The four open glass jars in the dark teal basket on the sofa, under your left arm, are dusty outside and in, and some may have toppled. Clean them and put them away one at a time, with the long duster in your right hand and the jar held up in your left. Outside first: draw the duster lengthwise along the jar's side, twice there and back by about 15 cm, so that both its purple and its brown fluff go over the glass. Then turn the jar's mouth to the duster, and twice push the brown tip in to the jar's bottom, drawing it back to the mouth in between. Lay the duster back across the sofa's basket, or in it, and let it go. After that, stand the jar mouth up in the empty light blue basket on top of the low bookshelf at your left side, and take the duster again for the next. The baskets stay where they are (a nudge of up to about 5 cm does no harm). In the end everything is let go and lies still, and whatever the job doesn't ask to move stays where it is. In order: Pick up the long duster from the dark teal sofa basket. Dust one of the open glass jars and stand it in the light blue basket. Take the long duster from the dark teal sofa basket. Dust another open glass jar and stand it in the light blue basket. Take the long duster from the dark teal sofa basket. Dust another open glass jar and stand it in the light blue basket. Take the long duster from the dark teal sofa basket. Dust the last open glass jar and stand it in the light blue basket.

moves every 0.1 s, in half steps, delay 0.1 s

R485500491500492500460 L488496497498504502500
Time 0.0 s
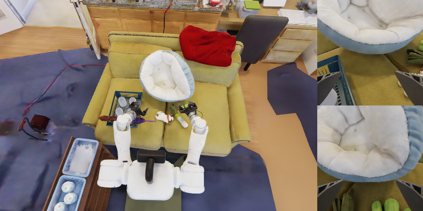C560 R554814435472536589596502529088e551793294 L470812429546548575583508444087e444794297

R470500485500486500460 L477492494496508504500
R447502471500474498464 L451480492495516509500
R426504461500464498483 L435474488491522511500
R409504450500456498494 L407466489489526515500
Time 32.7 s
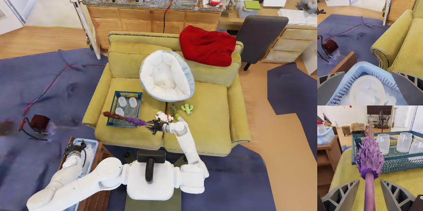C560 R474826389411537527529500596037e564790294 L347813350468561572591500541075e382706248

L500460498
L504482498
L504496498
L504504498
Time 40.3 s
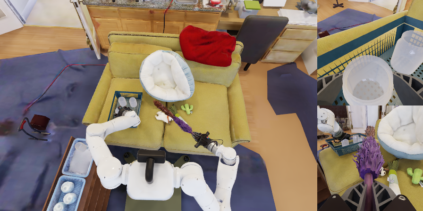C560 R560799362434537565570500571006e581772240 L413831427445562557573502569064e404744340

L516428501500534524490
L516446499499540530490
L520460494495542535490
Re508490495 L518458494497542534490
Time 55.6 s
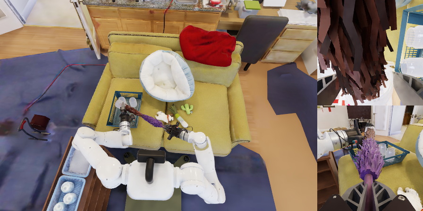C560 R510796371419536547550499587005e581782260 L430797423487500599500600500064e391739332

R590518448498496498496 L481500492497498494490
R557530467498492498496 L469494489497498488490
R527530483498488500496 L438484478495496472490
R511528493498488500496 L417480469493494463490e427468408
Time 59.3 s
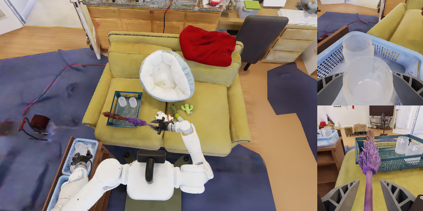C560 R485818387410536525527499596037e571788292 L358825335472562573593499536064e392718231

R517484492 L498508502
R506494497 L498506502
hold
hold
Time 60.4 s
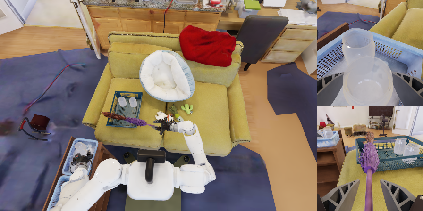C560 R487817386410536526527500596037e572788291 L358827335471562573593500537070e392719231

R429540519 L502476500
R441540511 L502452498
R465534509500502500500 L502434498
R487520507 L502426498
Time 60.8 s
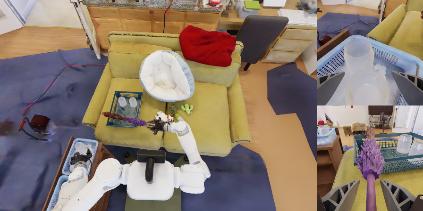C560 R476824389411537527529499596037e566790294 L358820336471561573593499537075e394715230

R492506501 L502426496
L502444496
L502460498
L502482498
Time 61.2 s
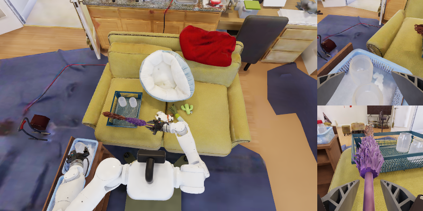C560 R475826389411537527529499596037e564790294 L358807335471561573593500537075e400707227

L502494498
L504502498
L504502498
L504502498
L504502498
L502502498
hold
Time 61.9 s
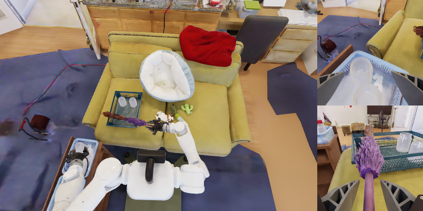C560 R475826389411537527529499596037e564790294 L358806335471561573593500537075e401706226

hold
hold
R500498500500500500463 L509500511500502500512
R500498500500500500463 L514498525500502500512
R500500500500500500478 L531496551500504500507
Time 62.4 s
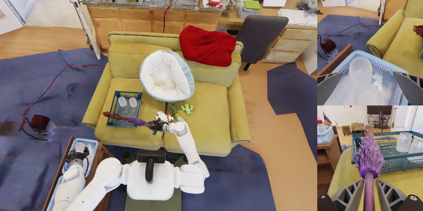C560 R475826389411537527529499596016e564790294 L359806336471562573593500537083e400707227

R500500500500500500492 L541492571500506500500
R500498500500500500494 L555488591502510500500
R500498500500500500494 L558486601502510500500
R506484499500500500495 L564486609502510498500
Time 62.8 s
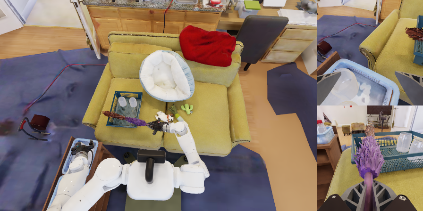C560 R475826389411537527529499596006e565790294 L366805350473563573594501534086e392711233

R510468497 L567484612502510500500
R531436493 L567486614504512500500e430534593
R547414486500502502495 L567488614504512500500e435530604
R584424478502512500495 L562494609500510500500
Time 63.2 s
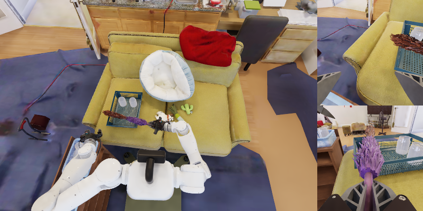C560 R479818388411538527530500596006e568789291 L379804371479562575596500528086e379719248

R611448464502518500495 L564496611500510500500
R629472456500520500495 L563496613502510502500
R629480456500520500495 L560500611502508502500
R631484456500522498495 L560504609502508500500
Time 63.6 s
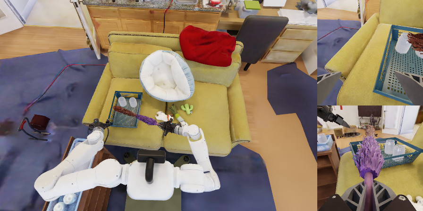C560 R500807382415537538541500591006e578785276 L391804392483563576598500522086e371724272

R630482454500522498495 L560508609502508500500
R630482454500522498495 L558512607502508502500
R630484452498522500495 L558514605502508502500
R630484452498522500496 L558516605500506500500
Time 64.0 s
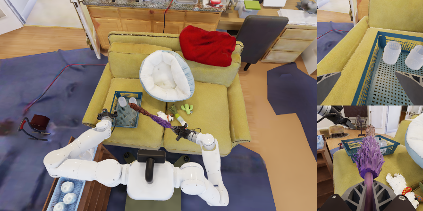C560 R527803373422537551554499584006e584779257 L403806414487562577599500517086e372726298

R631484456500522498496 L558516607500506500500
R617484459500520498496e479484442 L556520605502508502500e545532592
R605486464500520500496e478488454 L551524600502508502500e550538582
R578488475500514500496 L537544579500506500500
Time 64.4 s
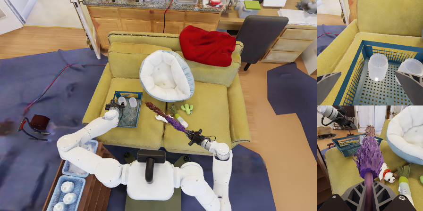C560 R551800365430537561566499575006e582774244 L414809435491562578599500512086e380729318

R554492481498510500496 L524550566500506500500
R525494492 L506544544
R510498497 L496536524500502500500
L495522511
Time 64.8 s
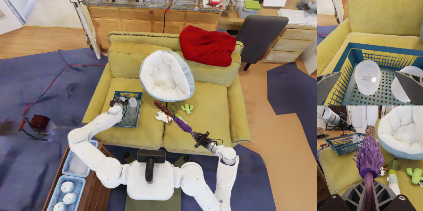C560 R560799362434538565571500571006e580772240 L419818447494561579600499508086e387734328

L496508502
R498496498
R498496498
hold
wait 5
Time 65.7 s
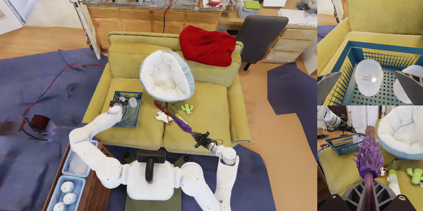C560 R560799362434538565570500571006e580772239 L418819447494562579600499508086e388736329

L499516510
L496530520
L489558531
L484574542
L487568533
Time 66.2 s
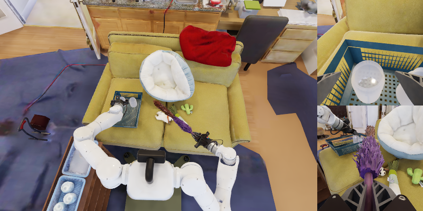C560 R560799361434538565570500571006e580772239 L418826453495561579600499507086e392739333

L490552523
L493526511
L496510502
L496502500
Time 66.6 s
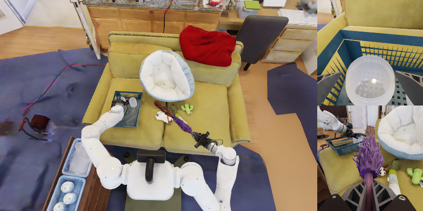C560 R560799361434538565570500571006e580772239 L417835457495561579600499507086e399744337

hold
L496502500
hold
hold
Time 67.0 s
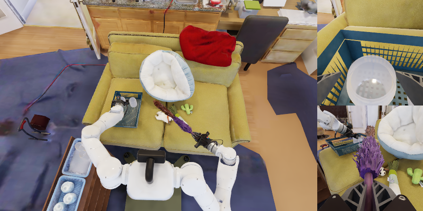C560 R560799361434538565570500571006e580772239 L417835457495561579600500507086e399744337

hold
hold
L500500498498500500460
L500500500500500500460
L500498502500500500460
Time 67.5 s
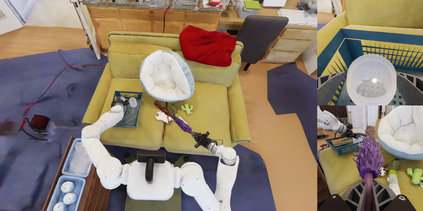C560 R560799361434538565570500571006e580772239 L417835457495562578600499507068e399744337

L500498500500500500460
L500498500500500500460
L500498500500500500460
L500484500
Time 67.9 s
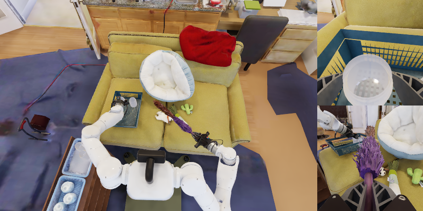C560 R560799361434538565570500571006e580772239 L417835457495562578600499507064e399744337

L500470500
L503438492503506510490
L506416481506510518490
R485500509500498500496 L517418464509520529490
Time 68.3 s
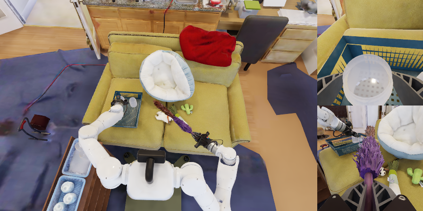C560 R560799361434538565570500571006e581772240 L417828455494562579600504505064e395740335

R468500519500496500496 L523430450512526539490
R433498536502490500496 L526442437510528541490e458476460
R410498548502488500496 L526444437510530541490e460482457
R387496559502484500496 L525444439510528541490
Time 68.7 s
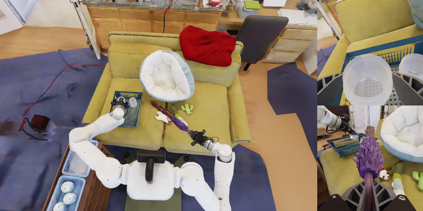C560 R551800366432538563568501573006e582774244 L421815444492554584594533488064e387733328

R377496565502484500496 L525446439510528541490
R370494568504482500496 L525444441512528539490
R370494568504482500496 L521444442512526539490
R374494570502484500496 L519450446509524535490
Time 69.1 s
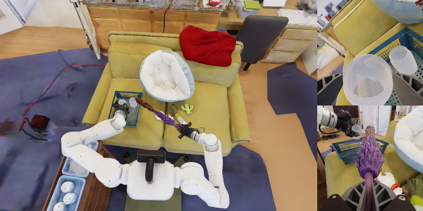C560 R527800379426537555560500580006e584779259 L426805432495546589575560473064e381729321

R374494572502484500496 L520454454509522531490
R383492559502486500496 L513466469506514522490
R396492548502490500496 L510478477503510514490
R414494530502494500496 L505486489503506508490
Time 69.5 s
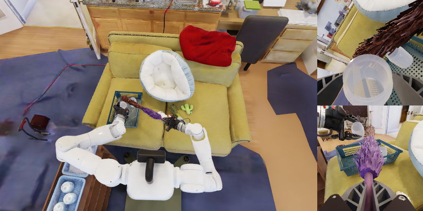C560 R503800391421537548552501586006e579785279 L429798423498541591558575468064e377727314

R427494519 L500492498
R445496509 L500494502
R454498506 L498494502
R472498503 L500494502
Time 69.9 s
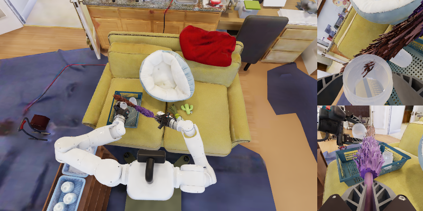C560 R490799395420537547551500586006e574788286 L429797422499541591556576467064e376727313

R486498499 L500494502
R496498500 L502494502
L502494502
L502494502
L502494502
L502494502
L502494502
L500494502
L500496502
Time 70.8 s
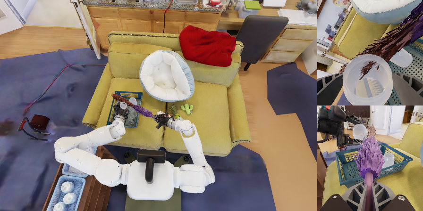C560 R488799395420537547551500586005e572788288 L429797422499540592555576467064e376727313

hold
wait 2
R487500507
R473500515
R447498531
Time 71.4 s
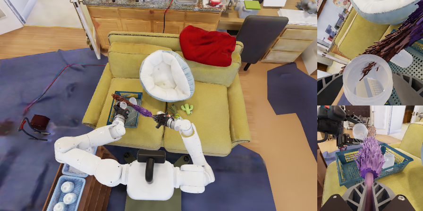C560 R486799396420537547550500586005e570789289 L429796423499540592555576467064e376727313

R426498545
R405496557
R396494566
R403494563
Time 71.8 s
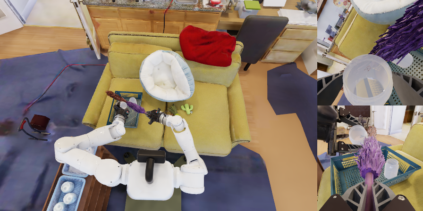C560 R470800405420538547550500586005e561789300 L429796423499540592555577467064e376727313

R413494556
R437494540
R456494526
R490494503
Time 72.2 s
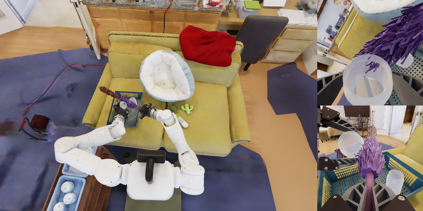C560 R456800415420538547551500586005e550787310 L429796423499540592555577467064e376727313

R515494487
R551496465
R572500451
R593502439
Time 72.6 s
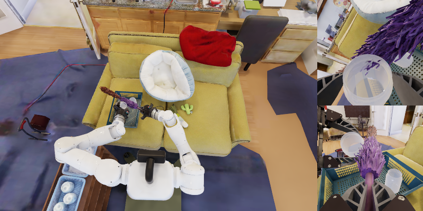C560 R461799412420537547550499586005e553788307 L429796423499540592555577467064e376727313

R604502432
R601502439
R591504445
R565502462
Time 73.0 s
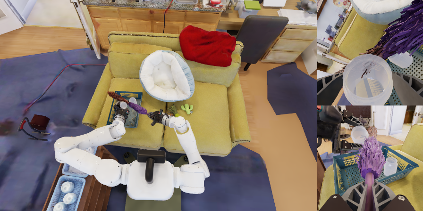C560 R480799399419537546550500587005e566790294 L429796423499540592555576467064e376727313

R544504476
R510500497
R485500511
R451498533
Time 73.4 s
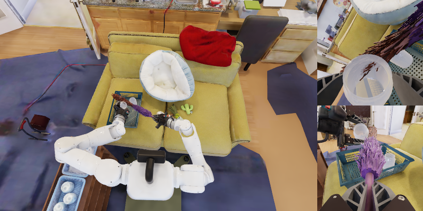C560 R486799396420537546550500587005e569789289 L429796423499540592555576467064e376727313

R428498547
R407496561
R398496568
R403494563
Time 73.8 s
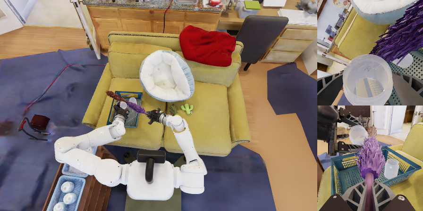C560 R470800405420537546550500587005e560790299 L429796423499540592555577467064e376727313

R413494556
R437494540
R456494526
R492494503
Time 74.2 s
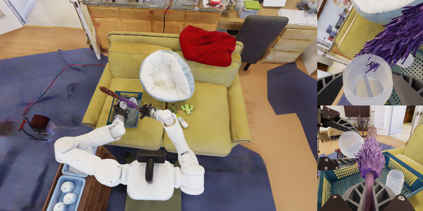C560 R456800415420538547551500586005e549788310 L429796423499540592555577467064e376727313

R517494486
R553496465
R576500451
R597502437
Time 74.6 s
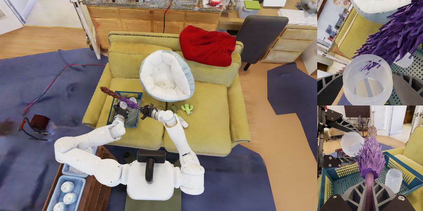C560 R461799411420537547550499586005e553788306 L429796423499540592555577467064e376727313

R608502432
R614504431
R614504433
R619504435 L500500500505498506490
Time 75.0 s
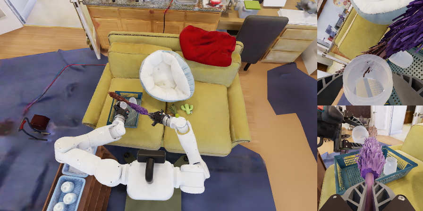C560 R482799398419537546550500587005e567789291 L429796423499540592555577467064e377727314

R621504437 L500500500507498513490
R621504439 L500506498515500527490
R621504439 L498508498522500538490
R621506439 L502518496522500546490
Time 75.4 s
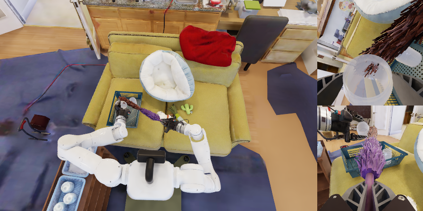C560 R505798385419536546549500587005e579785275 L429795423493530595544586476064e379729318

R623506440 L504518496525500550490
R588502430 L504518496524502546490
R553498419 L501520494520500542490e528558520
R518496430 L497516494515498533490e516550505
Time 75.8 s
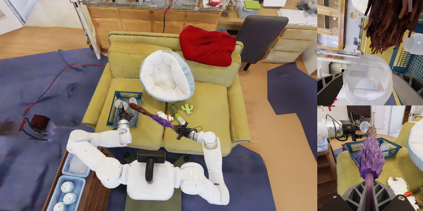C560 R524798371419537546550500587005e585779259 L430796423487508599513599494064e386736327

R508496453 L497516494510498519490
R502496478 L496510496505500510490
R503500494 L498504498
R504500502 L496500500
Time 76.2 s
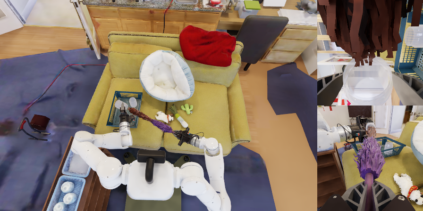C560 R525798362419537546550500587005e584776250 L430797423486500599501600500064e389743328

R506500503 L496500500
R506500503 L496502500
R504500504 L496502500
R504500504 L496502500
R504500504
R504500504
R504500504
R504500502
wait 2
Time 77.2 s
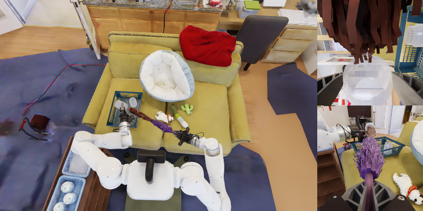C560 R525798363420537547550500587005e584776250 L430798423486500599500600500064e389743328

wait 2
R487498507
R473496513
R446494527
R427496541
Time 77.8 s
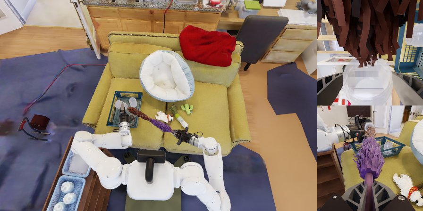C560 R522798365420538547551500586005e583777252 L430798423486500599500600500064e389743328

R414494546
R410492546
R420492544
R427494541
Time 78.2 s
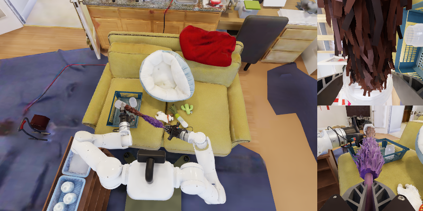C560 R506798374420538547551500586005e581783262 L430798423486500599500600500064e389743328

R449496531
R464494519
R483498512
R492498505
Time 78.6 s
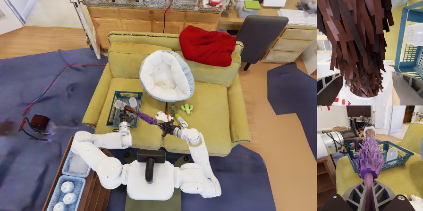C560 R497797379420537547550500586005e578786270 L429798423486500599500600500064e389743328

R512498495502500502497 L506498497
R527498485 L506498497
R557500467
R578500455
